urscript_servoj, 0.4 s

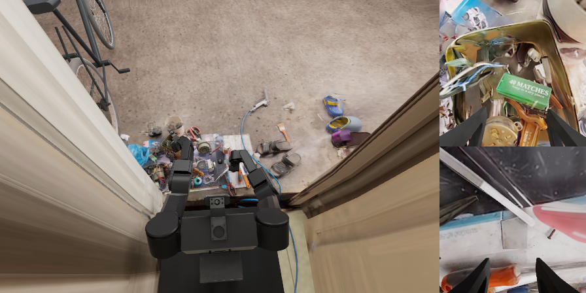R joints -39 10 32 -51 -12 63 74, 477 -122 43, 0 0 -100, 99 -13 0, 43. L joints 52 4 -4 24 13 44 -37, 646 251 95, 42 37 -83, 65 -76 -1, 60. Camera -134 7 1438, 49 -3 -87, -5 -100 0
servoj([-0.6756, 0.1680, 0.5641, -0.8835, -0.2106, 1.1062, 1.2868]) # right
rq_move(146) # right
servoj([0.9008, 0.0770, -0.0771, 0.4237, 0.2351, 0.7693, -0.6434]) # left
rq_move(103) # left

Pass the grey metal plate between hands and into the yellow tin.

servoj([-0.6831, 0.1603, 0.5664, -0.8755, -0.2108, 1.1083, 1.2794]) # right
servoj([0.8527, 0.0708, -0.2043, 0.5876, 0.2620, 0.8312, -0.7412]) # left
